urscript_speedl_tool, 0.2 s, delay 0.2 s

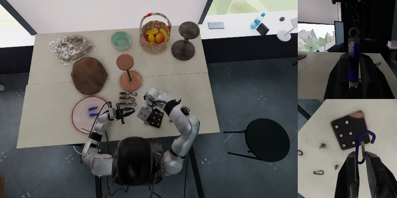R 15 813 191, -5 99 -15, -81 4 58, 11. L -83 837 198, 94 -26 23, 24 2 -97, 12. Camera 989, 1 95 30, 100 -1 0

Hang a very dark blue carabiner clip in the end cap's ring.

speedl(in_tool([0.047, 0.017, 0.068, -0.02, -0.01, 0.10]), a=5) # right
rq_move(255) # right
speedl(in_tool([0.000, 0.000, 0.000, 0.00, 0.00, 0.00]), a=5) # left
rq_move(255) # left
